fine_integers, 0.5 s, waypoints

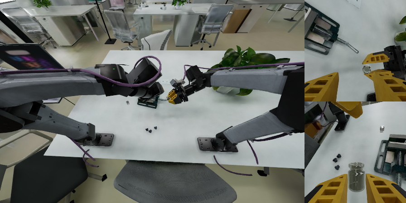R 209 -80 148, -27 86 -42, 96 18 -23, 20. L 205 0 207, 51 -43 -75, 15 -81 57, 44. Camera -79 2 554, 55 4 -83, 4 -100 -2
20911,-7981,14755,-14290,-14940,-6372,2026,20503,44,20655,24839,4009,6259,4386

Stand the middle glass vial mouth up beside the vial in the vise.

21001,-8004,16198,-13907,-14921,-6891,1604,19295,-2666,22689,22968,5991,5972,4326
